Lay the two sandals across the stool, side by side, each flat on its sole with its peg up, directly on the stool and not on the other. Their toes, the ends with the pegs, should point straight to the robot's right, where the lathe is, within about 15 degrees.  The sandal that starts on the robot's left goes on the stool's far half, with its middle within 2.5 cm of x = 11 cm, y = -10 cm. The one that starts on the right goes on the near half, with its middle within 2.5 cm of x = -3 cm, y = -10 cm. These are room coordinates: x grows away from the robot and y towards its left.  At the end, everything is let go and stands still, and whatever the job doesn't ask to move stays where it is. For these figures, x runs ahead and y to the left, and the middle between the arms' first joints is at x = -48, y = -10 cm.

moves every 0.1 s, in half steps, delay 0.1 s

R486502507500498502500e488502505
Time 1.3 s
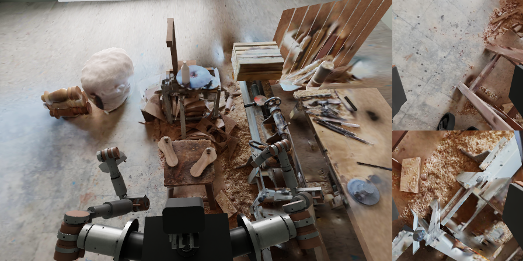C556 R604805393498597526573483566072e643779325 L380804384497596527574484565072e412785316

R447510528498496508500e455510522 L498504496
R394514551495490516500e414512544 L498504496
R343510567493482520500e379504563
R305500568495474518500e355490574
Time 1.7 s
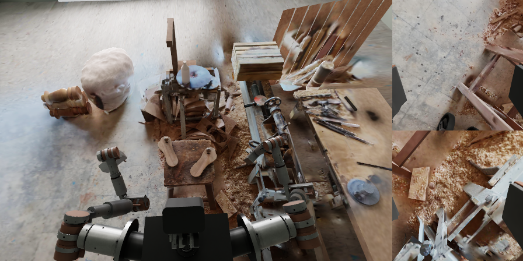C556 R589807400490597523570491571072e632780331 L380804385497596527575484565072e412785316

R281484560497468512500e345472575
R278470546500464506500e345454571
R297458529504464502500e361446556
R339460515506470498500e392450537
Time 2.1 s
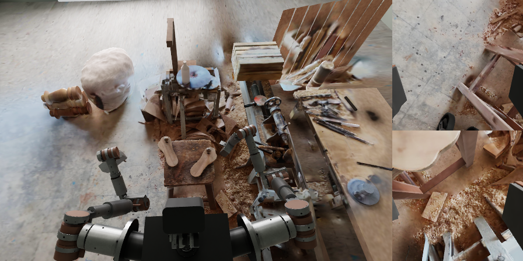C556 R546804412479596517552496586072e603774346 L380804385497596527574484565072e412785316

R404472506506480498500e435466521
R462488500502492500500e474488507
R490500498
R496502498
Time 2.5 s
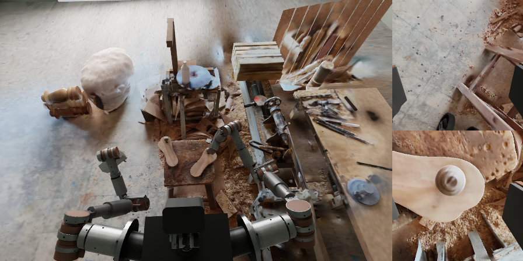C556 R529799413477596517541493591072e589768350 L380804384497596527574484565072e412785316

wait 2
L504500504e502500502
L511500513500498500500e504496504
L523500525500494498500e506494508
L534500536500494498500e507490514
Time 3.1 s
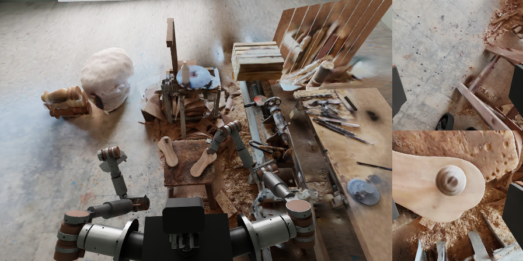C556 R528799413477596517541493591072e589768350 L381804386497596527573484566072e412785317

L546500546498492498500e509486518
L558498555498490498500e511484523
L565496559500490498500e515480525
L573496561502488498500e517478525
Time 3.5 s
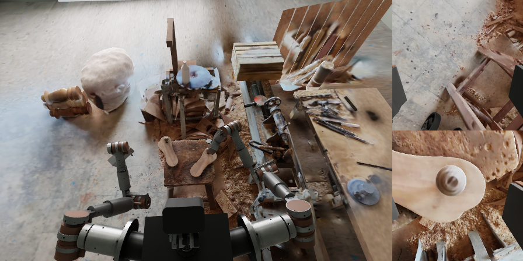C556 R528799413477596517541493591072e589768350 L391804396497597526567483572072e414782321

L581496564502486500500e517476527
L587494564502484500500e519472531
L591492562502484500500e519470531
L594492558504484502500e521468531
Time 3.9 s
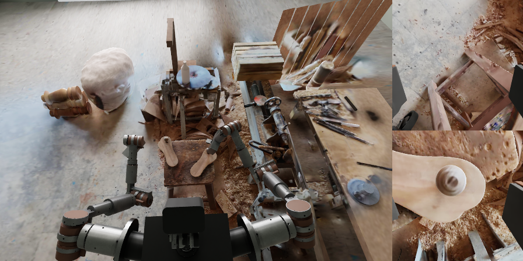C556 R528799413477596517541493591072e589768350 L408803410494596527558481580072e418777327

L592490552506482504500e521468529
L590490548508482504500e521466527
L586490544508484504500e521466527
L580490540510484504500e521464525
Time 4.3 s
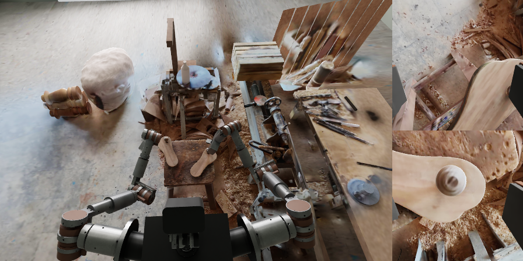C556 R528799413477596517541493591072e589768350 L428802421488595530546479586072e422770333

L573490535512482507500e521466523
L565492529512482507500e519466521
L557492527512484505500e517468519
L549492522512486505500e515470517
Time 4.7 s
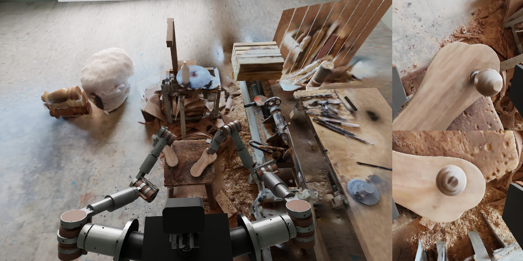C556 R528799413477596517541493591072e589768350 L443801428480591536534472590072e427763337

L541492518510488504500e513474515
L533494515510490502500e511478513
L525494513508492502500e510482508
L516496509506494502500e508486506
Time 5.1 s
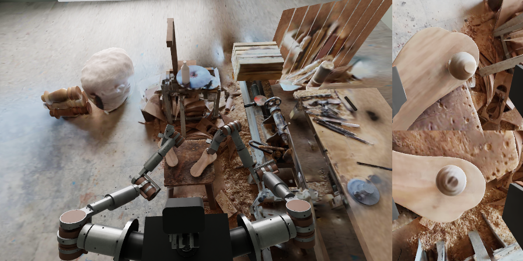C556 R528799413477596517541493591072e589768350 L451799432474588540526466590072e429758340

L508496506e504494502
L504498502e502498500
hold
hold
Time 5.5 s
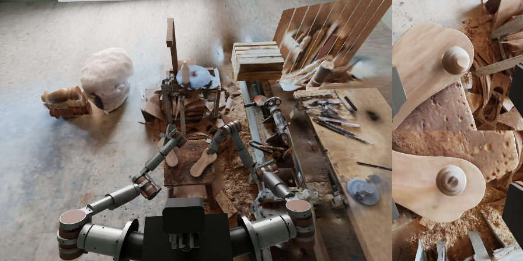C556 R528799413477596517541493591072e589768350 L452799433473587542525464590072e430757341

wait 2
R500508500 L498510504504488494493
R500518502 L498518506509476488493
R498524502 L496524508509472488500
R498526502500500498500 L496524510509472488500e477498515
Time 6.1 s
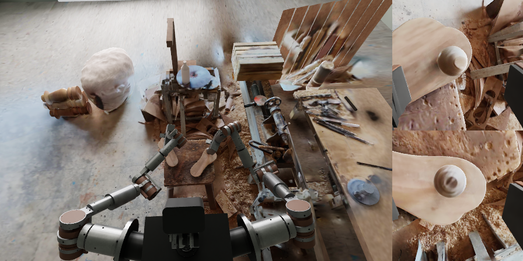C556 R528802414477596517541493591072e589768350 L452801434473586542512459591065e430757341

R498526502 L494524510507476488500e471498519
R496526502 L487522513506480490500
R496520502 L492520510504484492500
R496520502 L494520508504484492500
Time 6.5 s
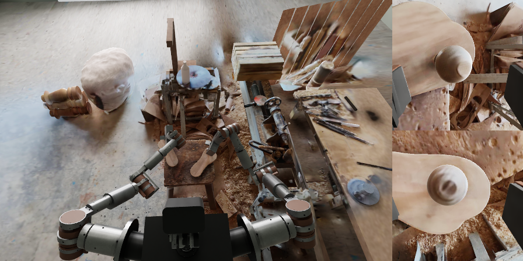C556 R528807414478596517541493591072e589770348 L452806436473587542492455589065e427756343

R496524504 L494520510506482492500e483496513
R496524504502500500491 L494522510504490496491e479494515
R494522504502500500491 L489518512502498500491
R494520502500500500491 L492516508500500500492
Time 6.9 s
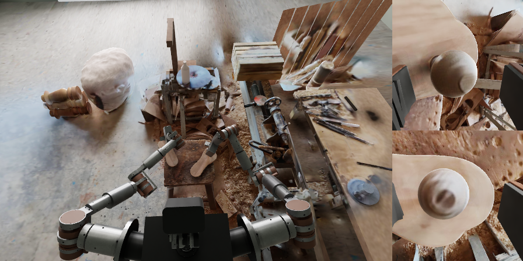C556 R527811415478596518541492591065e589771347 L451811438473587542482452586057e425756345

R496518502498500500494 L494516508498500500494
R498512502500500500494 L496512506500500500494
R498508502 L498506504500500500495
R500506500500500500460 L498504500500500500460e492494508
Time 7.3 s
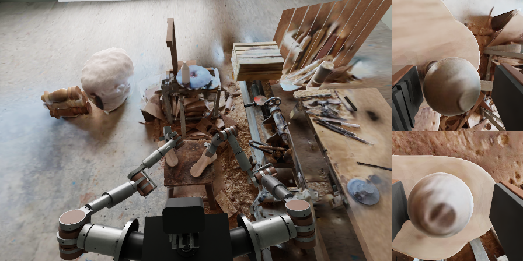C556 R526815416478596518542493591054e588771346 L450813439473587542482453586047e424755345

R500502500500500500460 L498498502500500500460e492496508
R500500500500500500465 L498498502500500502470
R500500500500500500465 L500500500500500500470
R500500500500500500465 L500500500500500500470
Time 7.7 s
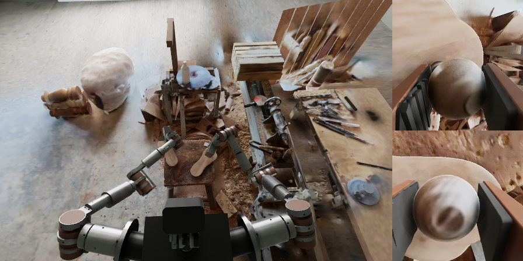C556 R526815416478596518542493591035e588771346 L449814439473587542481453586030e423754346

R500484500 L500484500
R500468500 L500468500
R500456502 L500458502
R500452502 L500454502
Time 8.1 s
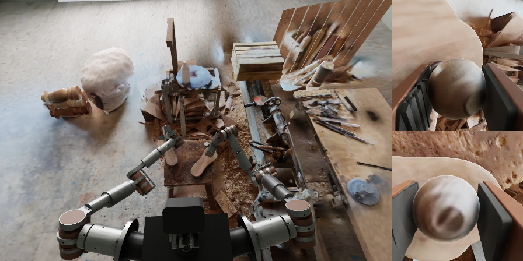C556 R526811415479596518541492591035e588771347 L449810439473587542481453586030e423754347

R500472502 L502472502
R500492502 L502492500
Le492500506
Le492498506
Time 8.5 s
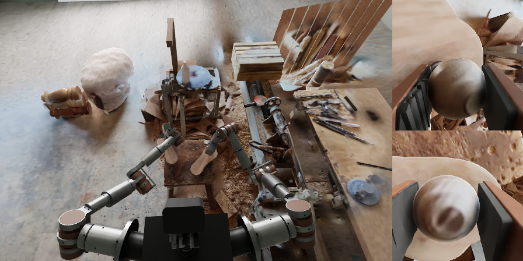C556 R526807415478596518541492591035e587769349 L449805439473587542481453586030e423753347

hold
hold
hold
R498500498500502500490 L506500498500506500490
R496500496500506500490 L512500497500512500490
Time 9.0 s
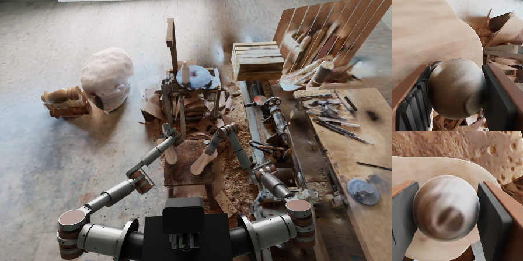C556 R526806415478596518542492591035e587769349 L450805439474587542482453586030e422753348

R494500492500508500490 L520500493500518500490
R492500490500510500490 L524500491500522500490
R492500490500510500490 L526502491500522500490
R493500488500510500490 L526502491500522500490e470508507
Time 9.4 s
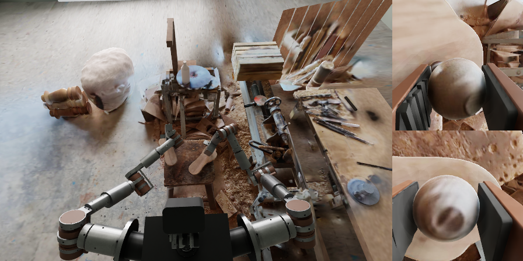C556 R525806414479596520548492587035e586770347 L454805438479587545494453588030e420756347

R493500488500510500490 L526502491500524500490e466506511
R490500490500510500490 L520500493502524502490
R490500490500510500490 L524500491500522500490
R493500488500510500490 L526502489500522500490
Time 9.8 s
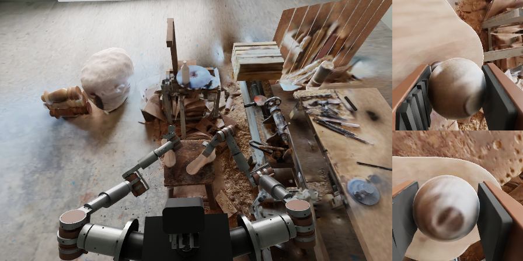C556 R523806412481596521555492583035e584771346 L460805436487587548510453588030e415758347

R493500488500510500490 L525502489500522500490e474500509
R492500490500510500490 L524500491500522500490e471496513
R492500490500512500490 L522498493500522502490
R492502490500512500490 L526500491500524500490
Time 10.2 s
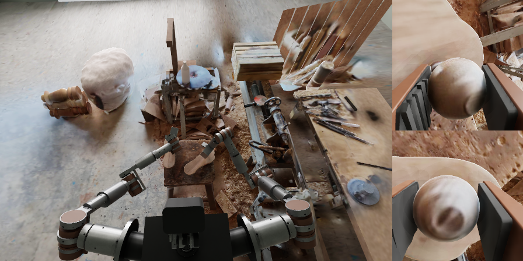C556 R522806410483596523562492578035e582772344 L465805434495587549524453585030e411759348

R493502488500510500490 L526500491500524500490
R493500488498510500490 L524500491500522500490
R492500490498510500490 L524500491500522500490e480494509
R492500490500510500490 L524502491500522500490e479492511
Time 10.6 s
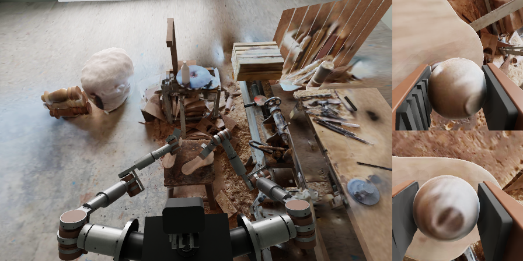C556 R520807407485596523568493573035e580773342 L471805432505587549539453580030e409759348

R492500490500510500490 L522500491502522500490
R491500488500510500490 L525500489500522500490
R493500488500510500490 L524502491500524500490
R493500488500510500490 L526502491500524500490
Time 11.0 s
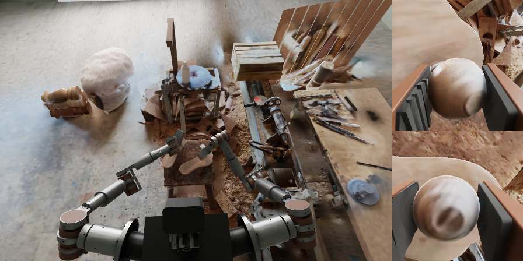C556 R519806405487596525574493567035e577774340 L477805430513587548552453571030e406758350

R492502490500512500490 L524500491500522502490
R490502490500510500490 L524500491500522500490
R493500488500510500490 L526502489500522500490
R493500488500510500490 L524502491500522500490
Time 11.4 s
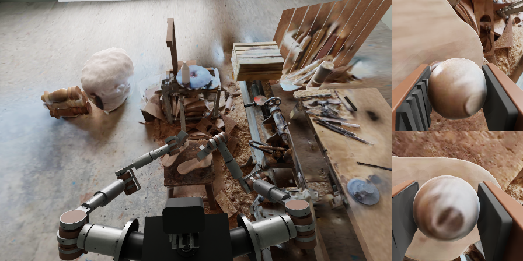C556 R518807403489596526579493561035e575774338 L482806428521587545564453561030e405758350

R492502490500510500490 L526500491500522500490
R492502490500510500490 L524500491500522500490
R493502488500510500490 L524502491500522500490
R493502488500510500490e500500500 L526502491500522500490
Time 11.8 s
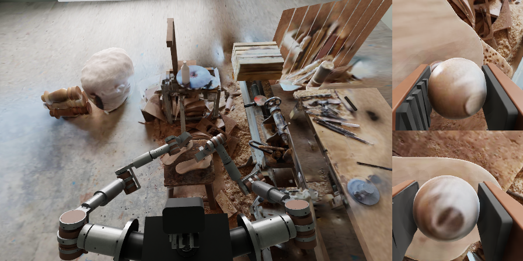C556 R516807400492596526584492554035e572775336 L488805425529587540573453549030e405756351

R490502490500510500490e502498502 L526502491500522500490
R492500490500510500490 L525502489500522500490
R494502490500512500490 L525502489500522500490
R492502490500510500490 L526502491500522500490
